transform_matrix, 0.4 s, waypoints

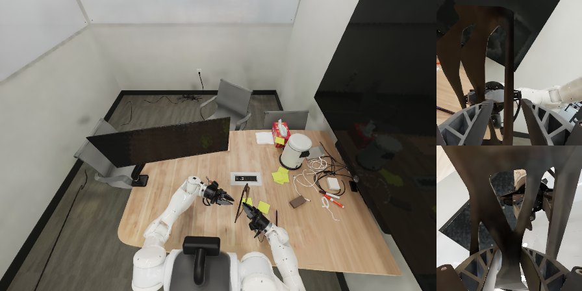R 350 -191 243, 59 76 28, -72 33 61, 20. L 346 -109 275, -38 -92 4, -78 34 53, 32. Camera -68 -68 1246, 65 4 -76, 6 -100 -1
right matrix: -0.368 -0.718 0.591 0.350 0.566 0.331 0.755 -0.191 -0.738 0.612 0.285 0.243; gripper: 0.020
left matrix: 0.500 -0.779 -0.378 0.346 -0.170 0.340 -0.925 -0.109 0.849 0.527 0.037 0.275; gripper: 0.032

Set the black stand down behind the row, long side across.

right matrix: -0.363 -0.723 0.588 0.351 0.566 0.330 0.756 -0.190 -0.741 0.606 0.289 0.245; gripper: 0.000
left matrix: 0.500 -0.777 -0.382 0.345 -0.172 0.344 -0.923 -0.111 0.848 0.528 0.038 0.275; gripper: 0.030
